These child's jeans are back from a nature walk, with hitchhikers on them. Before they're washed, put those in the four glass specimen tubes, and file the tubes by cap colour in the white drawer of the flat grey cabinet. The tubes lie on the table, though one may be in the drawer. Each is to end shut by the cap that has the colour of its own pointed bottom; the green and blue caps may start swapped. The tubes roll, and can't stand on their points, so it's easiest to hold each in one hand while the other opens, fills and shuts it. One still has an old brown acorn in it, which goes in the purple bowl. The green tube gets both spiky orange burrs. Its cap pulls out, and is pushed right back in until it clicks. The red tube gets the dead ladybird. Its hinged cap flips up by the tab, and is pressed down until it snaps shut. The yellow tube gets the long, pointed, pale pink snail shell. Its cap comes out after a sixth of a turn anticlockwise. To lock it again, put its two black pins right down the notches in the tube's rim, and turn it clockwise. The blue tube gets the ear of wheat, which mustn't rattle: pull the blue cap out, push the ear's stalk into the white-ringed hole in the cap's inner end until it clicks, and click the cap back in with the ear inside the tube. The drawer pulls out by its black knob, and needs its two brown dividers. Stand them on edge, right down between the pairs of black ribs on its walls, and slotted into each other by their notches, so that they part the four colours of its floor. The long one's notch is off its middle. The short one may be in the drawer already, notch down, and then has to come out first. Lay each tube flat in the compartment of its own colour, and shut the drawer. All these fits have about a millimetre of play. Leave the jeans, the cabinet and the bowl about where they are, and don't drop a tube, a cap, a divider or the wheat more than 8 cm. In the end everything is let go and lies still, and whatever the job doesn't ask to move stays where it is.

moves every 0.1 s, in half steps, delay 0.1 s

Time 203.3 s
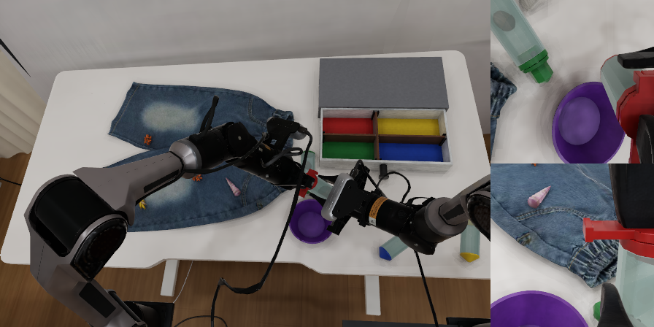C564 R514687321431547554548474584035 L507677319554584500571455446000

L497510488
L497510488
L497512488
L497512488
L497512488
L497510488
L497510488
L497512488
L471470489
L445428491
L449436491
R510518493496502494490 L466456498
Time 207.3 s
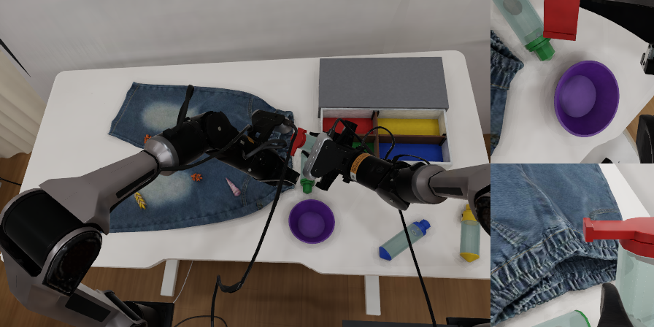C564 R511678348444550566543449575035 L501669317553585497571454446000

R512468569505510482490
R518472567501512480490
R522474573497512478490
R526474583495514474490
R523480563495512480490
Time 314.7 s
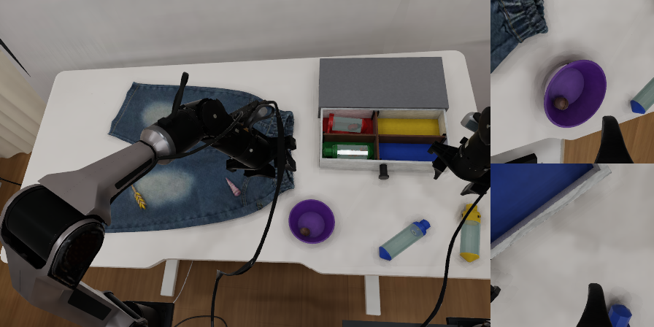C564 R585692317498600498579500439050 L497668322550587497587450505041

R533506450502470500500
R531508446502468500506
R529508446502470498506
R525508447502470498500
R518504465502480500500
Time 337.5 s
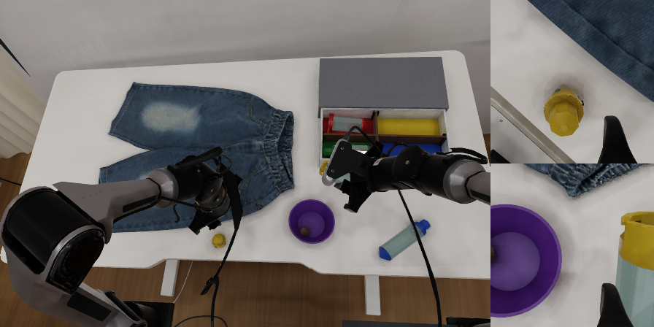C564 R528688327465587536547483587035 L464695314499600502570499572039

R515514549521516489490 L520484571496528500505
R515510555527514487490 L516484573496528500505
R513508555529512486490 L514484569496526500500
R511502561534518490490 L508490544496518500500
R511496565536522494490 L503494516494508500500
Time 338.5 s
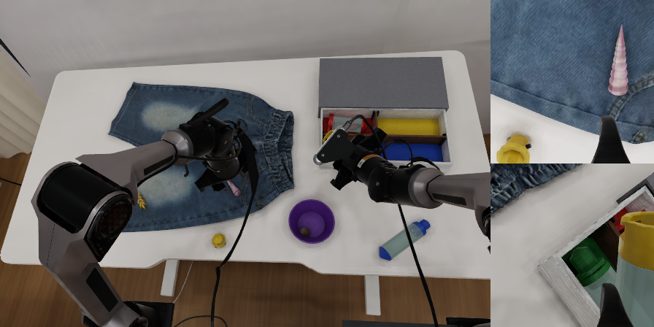C564 R529687345480567571572460557035 L467693328499600500581500559043

R462468534526518539490
R455466528524514543490
R453464524522510543490
R449464517520506545490
R445462513518504547490
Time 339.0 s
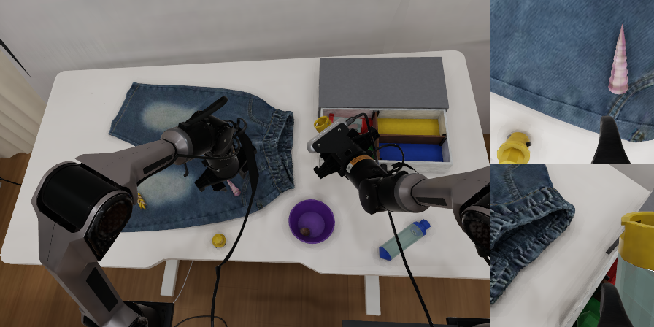C564 R522683349472552581585474546035 L467693328499600500581501559043

R442462509515500549490
R442462505513498549490
R440460499511494550490
R438460495511492550490
R437460491509490550490
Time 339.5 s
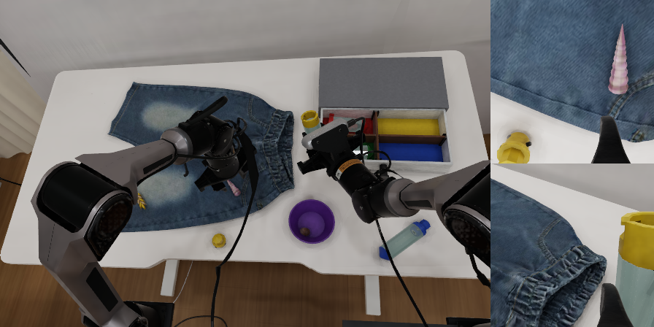C564 R510677349457535583589503545035 L467693328499600500581501559043

R439460487507488550490
R456468492506492534490
R459470490504490532490
R461472490504490530490
R461472488504490532490
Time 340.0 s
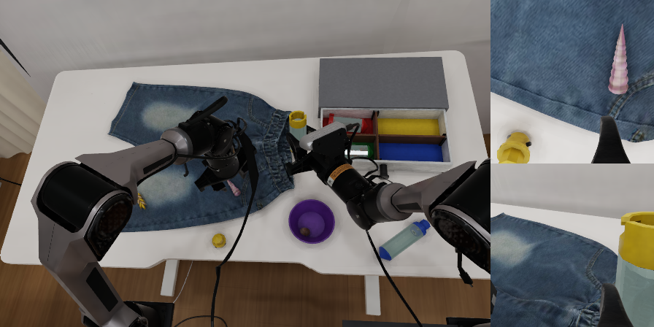C564 R504674347447525581585521549035 L467693328499600500581501559043

R470476492505492522490
R474478493505492520490
R476480493503492518490
R476478493503492518490
R476478493503492518490
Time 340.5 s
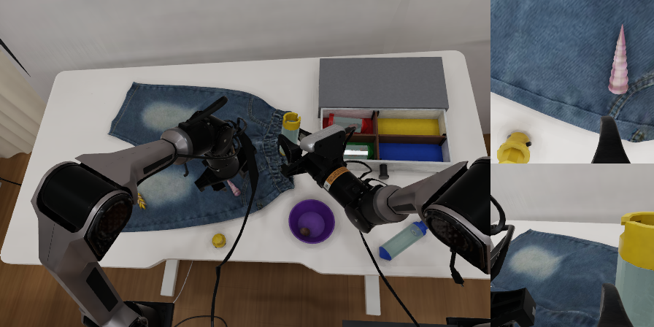C564 R500672345441519579579533551035 L467693328499600500581501559043

R476480491503492518490
R476480491503492518490
R478482493503494514490
R484484497505496510490
R488486501506498506490
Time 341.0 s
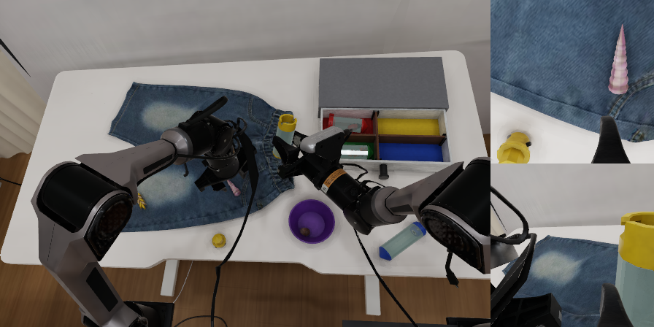C564 R497670343438516577575540553035 L467693328499600500581501559043

R490486503506498506490
R490486503506498504490
R492486502506498504490
R492490500
R496494500
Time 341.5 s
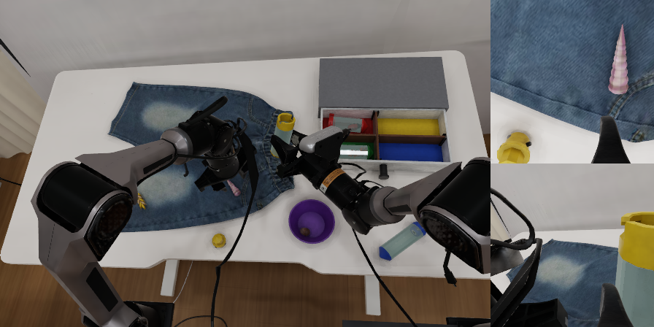C564 R496669343437513577574540554035 L467693328499600500581501559043

R498498500
hold
hold
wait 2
L498530500
L496554500
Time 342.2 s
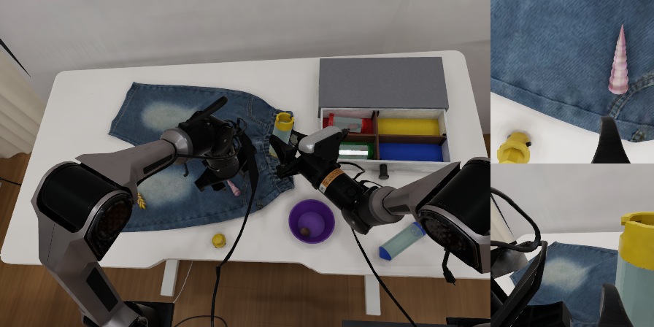C564 R496669343437512576574540555035 L467693327499600499581501559043

L496566500
L498556500
L500546502
L500538502
L498534500
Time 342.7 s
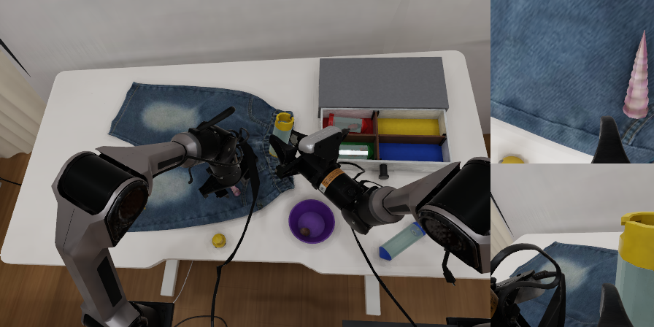C564 R496669343437512576574540555035 L467704327499600498581502559043

L498528500
L498524500
L498522500
L498522500
L496522498
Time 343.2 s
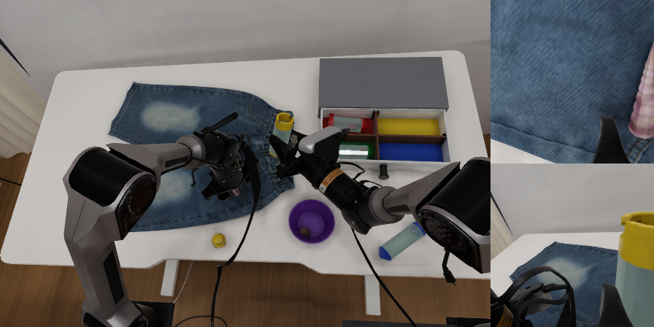C564 R496669343437512576574540555035 L467709327499600498581502559043

L496518498
L496512498
L498508500
L496508500
L496506500
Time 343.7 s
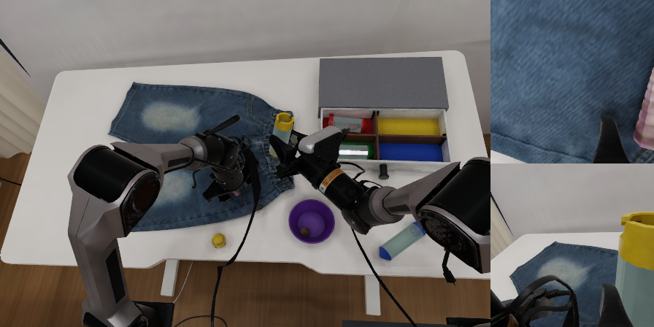C564 R496669343437512576574540555035 L467710327500600498581501559043

L496506498
L496504498
L498504498
L498504498
hold
hold
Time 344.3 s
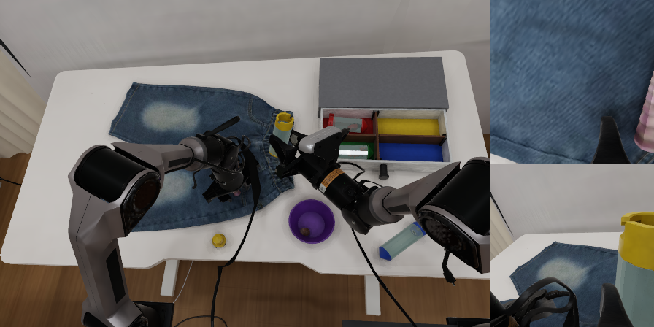C564 R496669343437512576574540555035 L467711328500600499581501559043

hold
hold
hold
L498502500500502500495
L498502498500502500495
L500500500500502500492
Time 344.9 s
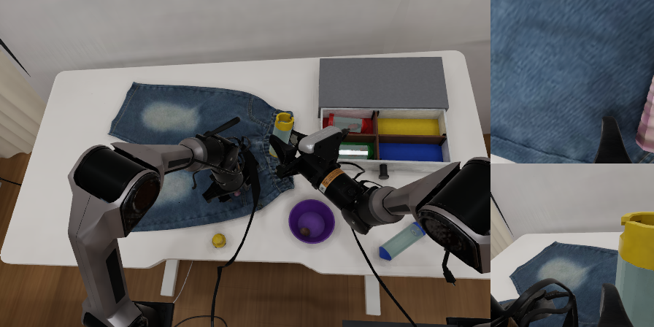C564 R496669343437512576574540555035 L466711327499600499581501559039

L500500502500500498492
L502500502500500498492
L504500504502500498492
L506498506502500498492
L508498506502500498492
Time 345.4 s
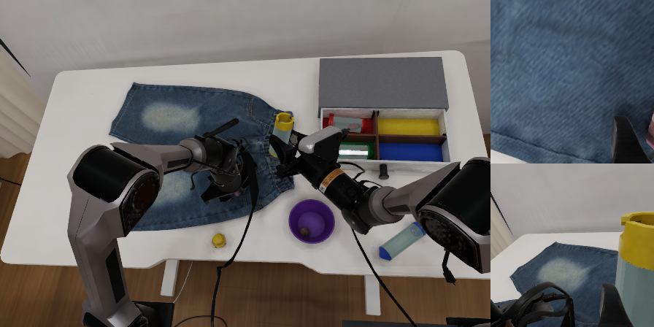C564 R496669343437512576574539555035 L465711327499600498581502559025

L508498506502500498492
L508498506502500498492
L508498506502500498492
L508498506502500498492
L508498506502500498493
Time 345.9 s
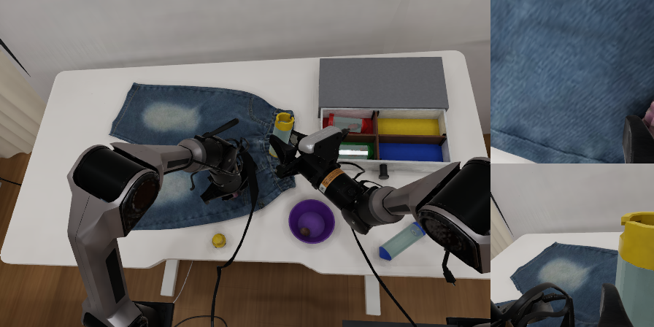C564 R496669343437512576574539555035 L465711327499600499581502559016

L506498506502500498495
L506498504502500498495
L504498504500500498506
L504498502
hold
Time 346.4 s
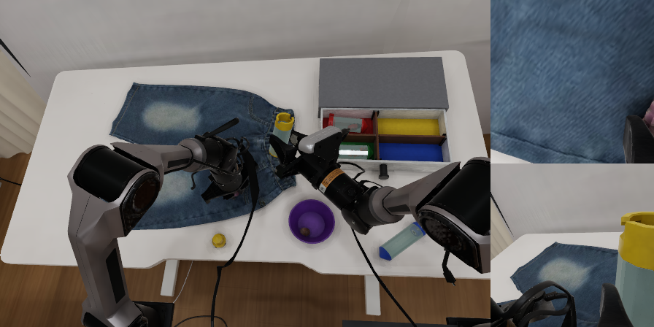C564 R496669343437512576574539555035 L466711328500600500581500558015

hold
L498498496
L498498498
hold
L498498498
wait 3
R520498509498506502490 L498476498
R543496518498514502490 L498452498
R537496516498512502490 L498436498
R529496511498510502490 L496432500
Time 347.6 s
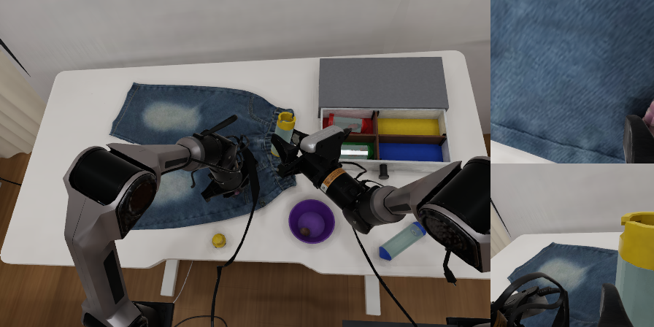C564 R499670344439513578576540552035 L466705328500600500581500559015

R518492507500506504490 L484428505496484498500
R512490503 L470424508492470494500
R512490503 L472426507487458489500
R510492501 L478430505485452485500
R508494502 L492434504485452479500
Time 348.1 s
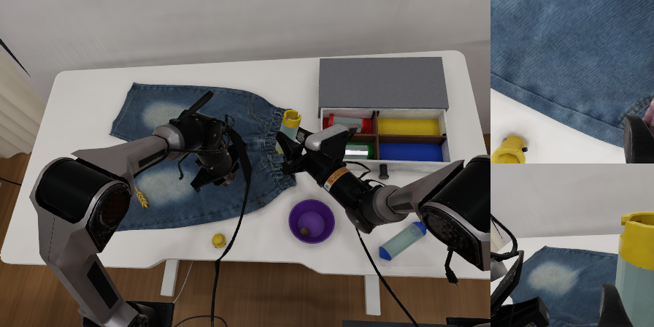C564 R500669345440513579576540551035 L463693330506600495569499572015

R506494502 L502436502485454477500
R504496502 L514434505485456473500
L520434505484458471500
L528432509484460469500
L535432510484462467500
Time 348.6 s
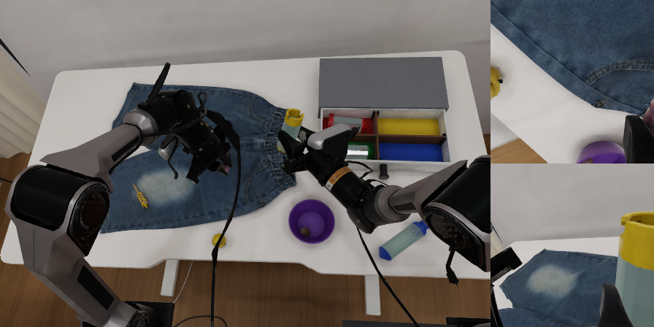C564 R500668345441512580576541551035 L466681332527596490544497590015

L543428514484464465500
L547428514484466463500
L551424517486468461500
L555422519486468461500
L557422523486470459500
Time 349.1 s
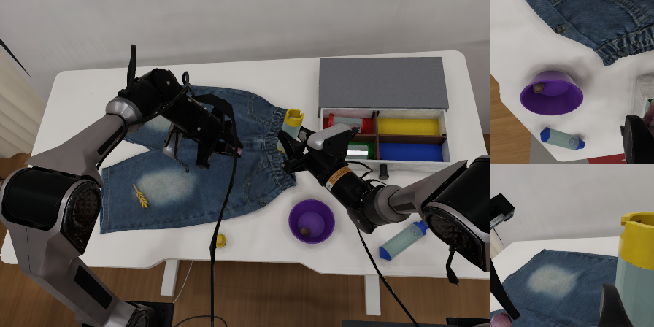C564 R500668345441512580576541551035 L475668336552585491521497598015

L557422523486472459500
L541442516488480471500
L541446516488482471500
L545444520486482469500
L537454518489484473500
